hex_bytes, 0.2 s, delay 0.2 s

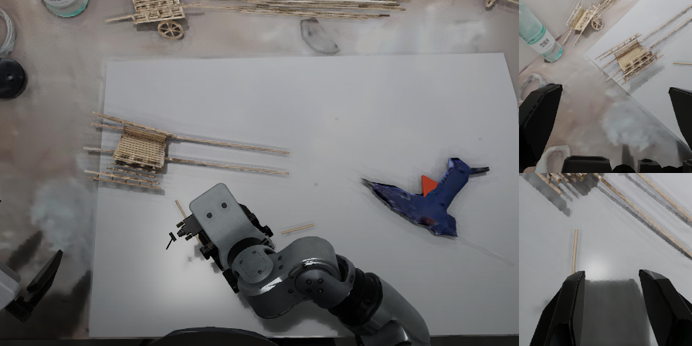R -14 820 76, -34 79 51, 83 0 55, 38. L -223 695 44, 44 48 76, 70 35 -63, 81. Camera 876, 5 99 16, 100 -5 0

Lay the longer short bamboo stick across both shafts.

8127C88197F580780B896800800800800800800000
